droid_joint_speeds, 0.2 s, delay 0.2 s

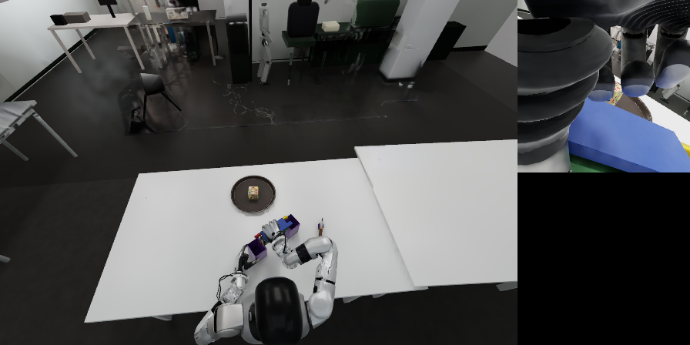R joints -88 -38 102 -36 -14 80 24, 325 -22 142, 27 -16 -95, -86 -49 -16, 53, tips -11 -70 134, -11 -137 131, 4 -79 86, 19 -84 84, 33 -87 74. L joints 12 34 -38 -34 -8 34 35, 263 68 60, 45 -80 -39, 87 49 -1, 69, tips -18 59 138, -20 143 131, -1 79 85, 14 83 83, 28 83 77. Camera -73 42 1062, 64 -2 -77, -6 -100 -2

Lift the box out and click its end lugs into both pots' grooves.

[0.00, 0.01, 0.01, -0.04, -0.03, 0.05, 0.03, 0.88, 0.000, 0.000, 0.000, 0.000, 0.000, 0.000, 0.000, 0.000, 0.000, 0.000, 0.000, 0.000, 0.000, 0.000, 0.000, 0.00, 0.00, 0.00, -0.03, 0.00, 0.03, 0.00, 0.68, 0.000, 0.000, 0.000, 0.000, 0.000, 0.000, 0.000, 0.000, 0.000, 0.000, 0.000, 0.000, 0.000, 0.000, 0.000]
